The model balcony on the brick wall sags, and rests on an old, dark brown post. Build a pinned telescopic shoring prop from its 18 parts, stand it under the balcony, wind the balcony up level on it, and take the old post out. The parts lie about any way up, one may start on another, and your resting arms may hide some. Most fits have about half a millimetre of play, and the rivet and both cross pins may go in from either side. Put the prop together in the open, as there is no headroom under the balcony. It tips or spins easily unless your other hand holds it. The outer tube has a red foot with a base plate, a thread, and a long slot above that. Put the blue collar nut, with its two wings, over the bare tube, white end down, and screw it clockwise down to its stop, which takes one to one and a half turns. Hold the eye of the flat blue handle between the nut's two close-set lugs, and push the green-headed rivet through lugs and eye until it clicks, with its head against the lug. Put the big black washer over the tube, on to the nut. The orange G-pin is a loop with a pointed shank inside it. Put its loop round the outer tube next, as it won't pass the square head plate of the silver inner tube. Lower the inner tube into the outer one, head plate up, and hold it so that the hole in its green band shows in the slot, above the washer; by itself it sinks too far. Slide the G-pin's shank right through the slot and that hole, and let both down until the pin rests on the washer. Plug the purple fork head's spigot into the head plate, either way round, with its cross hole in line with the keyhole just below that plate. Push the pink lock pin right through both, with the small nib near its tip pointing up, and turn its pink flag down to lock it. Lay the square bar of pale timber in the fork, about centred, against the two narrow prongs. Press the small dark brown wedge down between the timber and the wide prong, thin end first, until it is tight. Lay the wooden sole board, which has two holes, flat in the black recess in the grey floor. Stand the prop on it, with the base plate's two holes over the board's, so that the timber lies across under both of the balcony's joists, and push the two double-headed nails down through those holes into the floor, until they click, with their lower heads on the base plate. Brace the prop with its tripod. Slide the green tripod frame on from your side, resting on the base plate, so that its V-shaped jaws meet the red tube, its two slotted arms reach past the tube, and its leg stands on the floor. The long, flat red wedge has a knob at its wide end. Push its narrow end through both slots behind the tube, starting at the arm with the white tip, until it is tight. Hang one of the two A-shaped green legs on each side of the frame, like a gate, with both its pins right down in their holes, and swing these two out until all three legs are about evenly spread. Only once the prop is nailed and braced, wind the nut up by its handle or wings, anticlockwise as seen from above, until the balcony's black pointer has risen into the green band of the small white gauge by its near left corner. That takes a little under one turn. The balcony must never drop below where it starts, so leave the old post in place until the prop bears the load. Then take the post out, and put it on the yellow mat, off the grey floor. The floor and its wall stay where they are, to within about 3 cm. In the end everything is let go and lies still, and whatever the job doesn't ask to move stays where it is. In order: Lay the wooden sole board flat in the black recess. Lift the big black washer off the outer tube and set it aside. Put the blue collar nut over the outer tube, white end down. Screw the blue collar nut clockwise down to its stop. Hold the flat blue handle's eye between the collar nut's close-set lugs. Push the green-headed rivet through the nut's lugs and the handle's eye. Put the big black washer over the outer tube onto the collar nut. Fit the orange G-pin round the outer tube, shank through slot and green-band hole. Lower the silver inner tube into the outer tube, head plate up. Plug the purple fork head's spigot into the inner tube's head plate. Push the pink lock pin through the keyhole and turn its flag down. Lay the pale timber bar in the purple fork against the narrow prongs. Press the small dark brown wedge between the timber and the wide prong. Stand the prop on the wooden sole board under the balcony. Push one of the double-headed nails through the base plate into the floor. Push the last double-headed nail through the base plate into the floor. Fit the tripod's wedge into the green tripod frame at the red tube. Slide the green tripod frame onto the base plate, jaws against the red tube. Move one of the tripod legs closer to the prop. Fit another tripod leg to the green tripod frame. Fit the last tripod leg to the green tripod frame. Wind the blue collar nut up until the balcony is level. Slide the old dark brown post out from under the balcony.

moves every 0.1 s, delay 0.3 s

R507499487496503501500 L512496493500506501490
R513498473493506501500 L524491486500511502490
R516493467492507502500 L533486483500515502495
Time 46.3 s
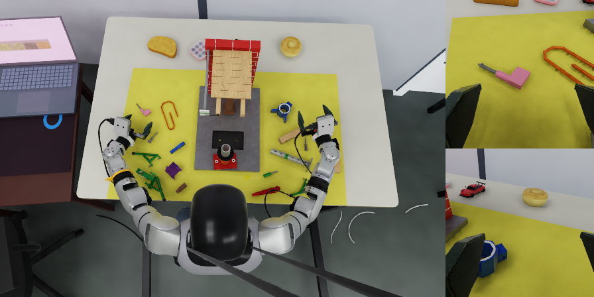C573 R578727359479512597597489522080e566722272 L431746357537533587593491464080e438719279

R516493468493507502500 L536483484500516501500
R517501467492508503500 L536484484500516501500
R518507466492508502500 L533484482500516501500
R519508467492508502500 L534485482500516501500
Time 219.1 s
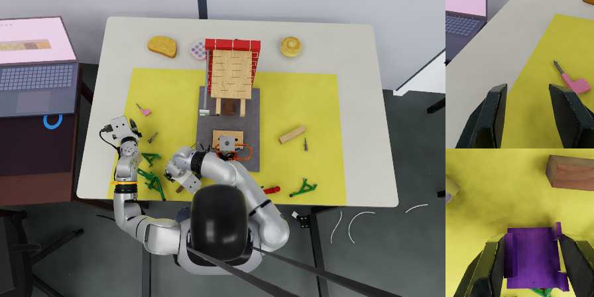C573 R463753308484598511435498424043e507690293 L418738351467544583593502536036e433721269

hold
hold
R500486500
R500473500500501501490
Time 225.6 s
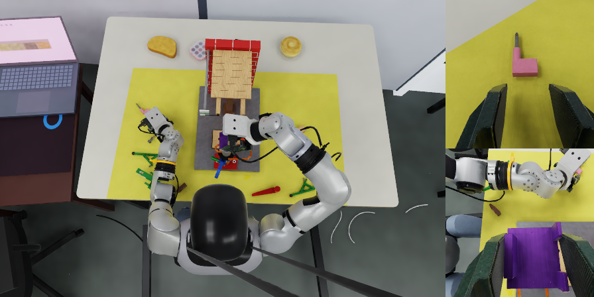C573 R502689316428569503503499600043e563660280 L438751360443548567577501564035e456725286

L492506509
L489507510500498500500
L488506508
L490504506
L492504505
L493502506
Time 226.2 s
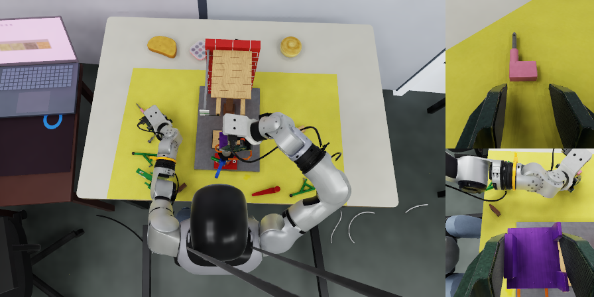C573 R502689316428569503503498600043e563660280 L436753363444549566577501564035e457723288

L493502506
L493503506
L494503504
L496503501
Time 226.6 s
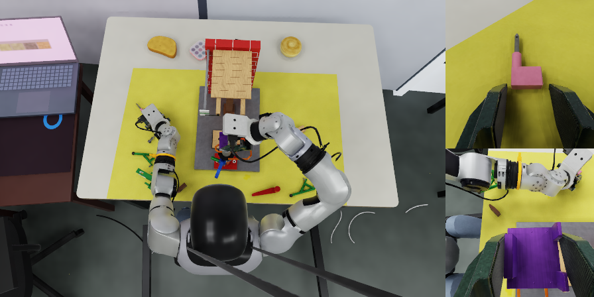C573 R502689317428569503503498600043e563660280 L434754365443549566576501565035e458720290

L498503499
L500502499
L500503499
L500502499
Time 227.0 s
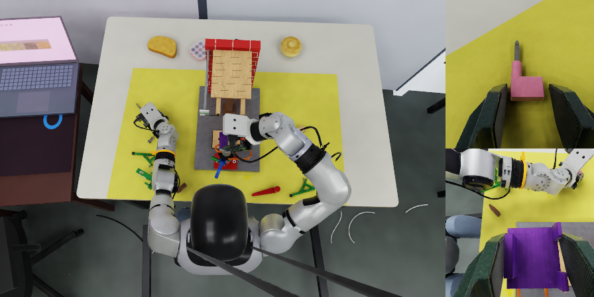C573 R502689317428569503503498600043e563660280 L432754367443548566576500565035e459717293

L500502499
L500502499
L500502499
L500502499
